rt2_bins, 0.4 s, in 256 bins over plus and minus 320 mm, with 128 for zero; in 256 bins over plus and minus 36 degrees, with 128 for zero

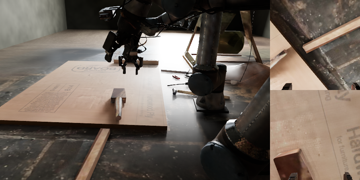R 448 -384 168, 0 11 -99, -98 22 3, 70. L 429 125 366, 40 -22 -89, 50 87 1, 88. Camera 276 890 536, 11 -93 -34, -99 -12 1

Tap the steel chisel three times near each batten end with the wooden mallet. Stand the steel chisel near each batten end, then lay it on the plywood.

0 110 89 127 142 124 80 51 135 98 113 129 130 94 0
